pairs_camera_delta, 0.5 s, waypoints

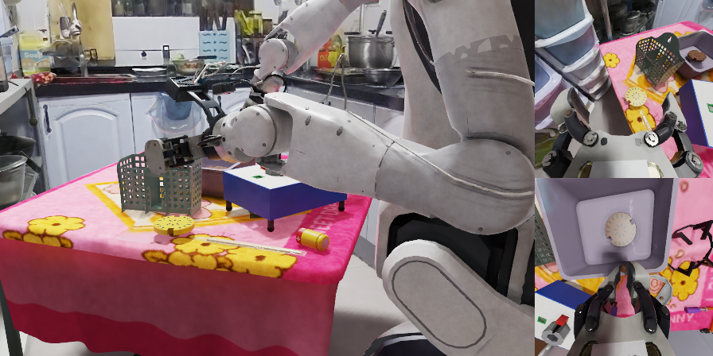R -73 -117 1349, -43 80 41, 41 -23 88, 10. L -170 -46 894, -73 10 67, 65 -21 73, 126. Camera 395, 0 -96 -28

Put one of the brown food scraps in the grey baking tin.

R: position x=-58 y=+34 z=+2 rotation rx=+3.6 ry=-1.7 rz=+4.5 grip=-10
